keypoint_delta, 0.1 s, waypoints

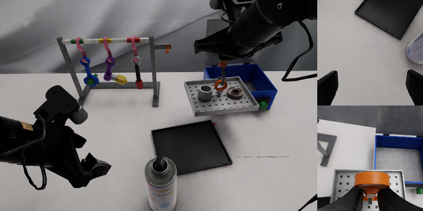R 137 244 423, -6 76 65, 99 -1 11, 16. L -151 343 238, 41 82 41, 71 0 -71, 83. Camera 480, -3 68 73, 100 5 0

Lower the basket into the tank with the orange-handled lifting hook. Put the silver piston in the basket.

R523497530499497501467498501 L501500499502500499495499505
